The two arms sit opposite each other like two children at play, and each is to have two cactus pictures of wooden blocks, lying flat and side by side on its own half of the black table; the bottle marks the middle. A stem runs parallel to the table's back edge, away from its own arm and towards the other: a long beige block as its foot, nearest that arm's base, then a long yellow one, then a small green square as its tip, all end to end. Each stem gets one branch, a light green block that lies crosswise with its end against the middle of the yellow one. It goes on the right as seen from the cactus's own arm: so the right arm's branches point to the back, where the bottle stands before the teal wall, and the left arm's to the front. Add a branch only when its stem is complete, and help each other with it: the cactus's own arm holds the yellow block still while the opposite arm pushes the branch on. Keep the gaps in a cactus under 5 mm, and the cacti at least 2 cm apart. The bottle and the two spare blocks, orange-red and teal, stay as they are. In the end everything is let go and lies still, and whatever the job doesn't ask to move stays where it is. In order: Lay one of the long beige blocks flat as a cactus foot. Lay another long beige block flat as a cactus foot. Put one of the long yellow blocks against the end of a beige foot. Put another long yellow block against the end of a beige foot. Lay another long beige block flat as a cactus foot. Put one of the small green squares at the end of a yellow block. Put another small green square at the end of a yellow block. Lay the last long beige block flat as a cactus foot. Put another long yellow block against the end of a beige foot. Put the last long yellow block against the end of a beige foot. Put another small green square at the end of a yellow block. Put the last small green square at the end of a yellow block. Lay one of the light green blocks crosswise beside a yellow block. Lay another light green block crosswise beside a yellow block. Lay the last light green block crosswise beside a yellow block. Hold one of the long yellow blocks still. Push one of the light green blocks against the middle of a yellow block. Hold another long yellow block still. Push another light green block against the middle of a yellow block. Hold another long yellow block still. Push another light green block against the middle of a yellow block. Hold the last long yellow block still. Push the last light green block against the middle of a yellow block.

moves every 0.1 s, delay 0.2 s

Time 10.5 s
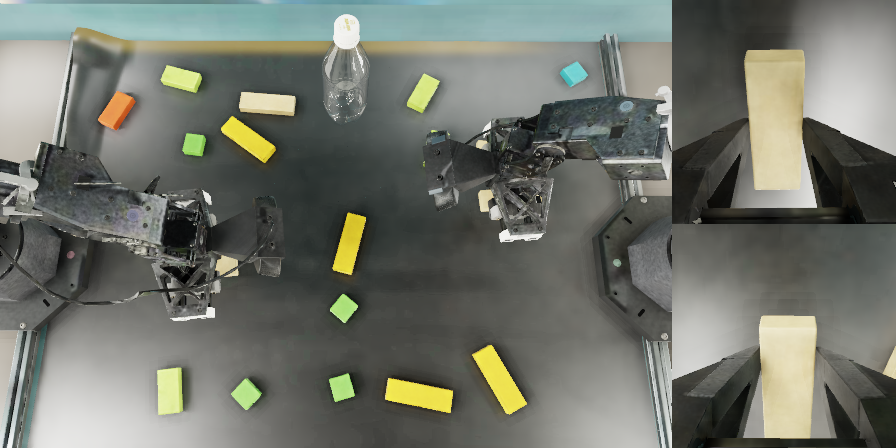C574 R554663302502600500496500600027 L453662279501600500507500400027

R495506479500504501490 L483508488500505500490
R495507478500503501490 L482509486500506500490
R496506481500502500490 L485508488500505501490
R498509489 L492510493
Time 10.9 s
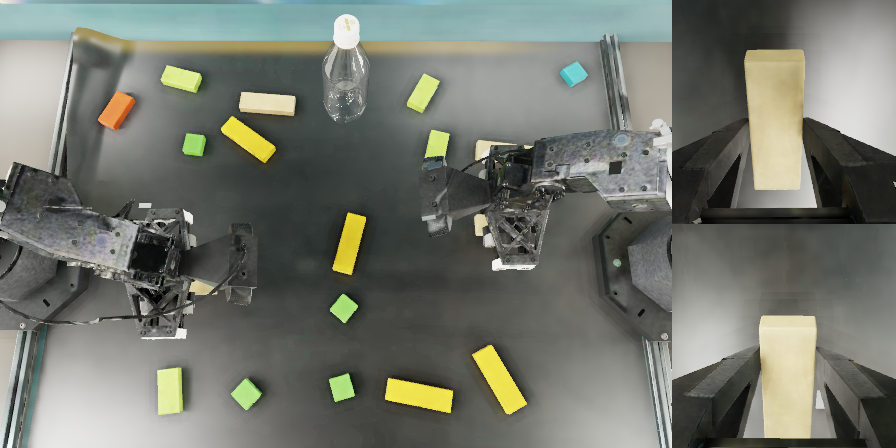C574 R552664294501600500500500600027 L447663274501600500500500400027

R499512495 L496511497
R500512499 L498512499
R500511499 L497513499
R500509499 L497511499
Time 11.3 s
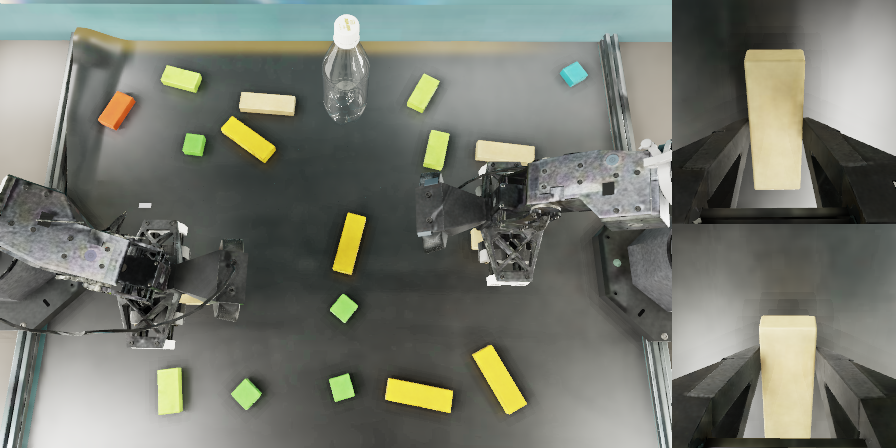C574 R552667292501600500502500600027 L446666273502600500498500400027

R501510499 L497511499
R501510499 L497512499
R501508499 L497510499
R500505499 L497508499
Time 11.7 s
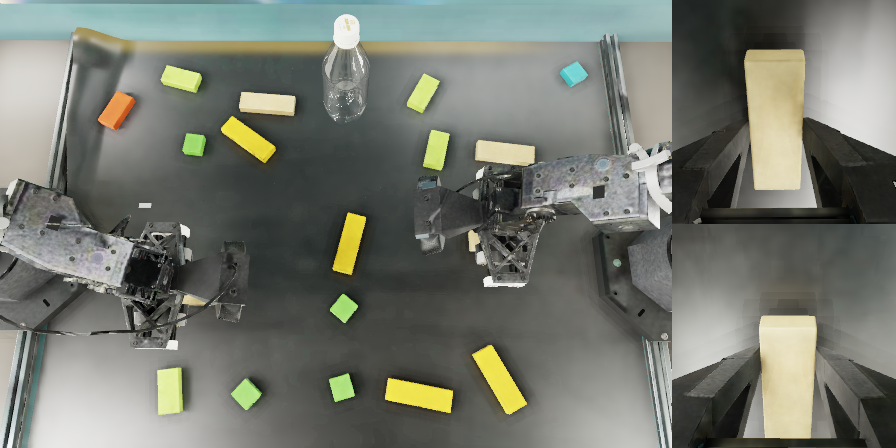C574 R552669292501600500502500600027 L446668273502600500498500400027

R500503499 L497506499
R500502499 L497504499
R501502499 L497504500
R500502499 L497504499
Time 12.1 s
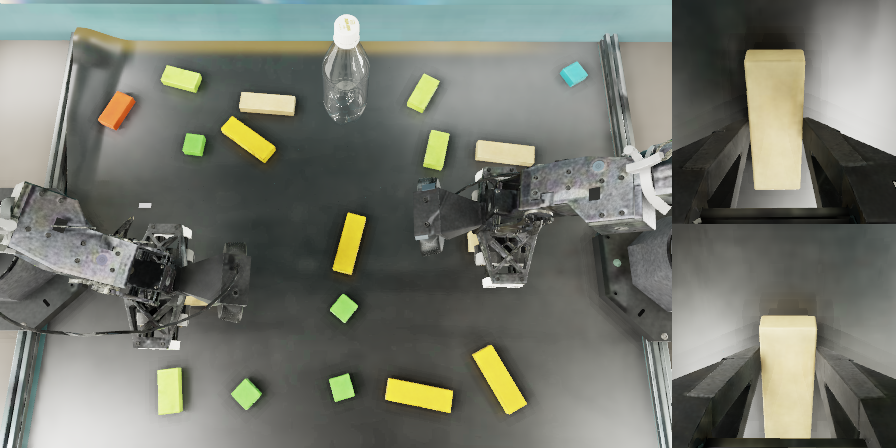C574 R552670292501600500502500600027 L446669273502600500498500400027

R500502499 L497503500
L499502499
hold
hold
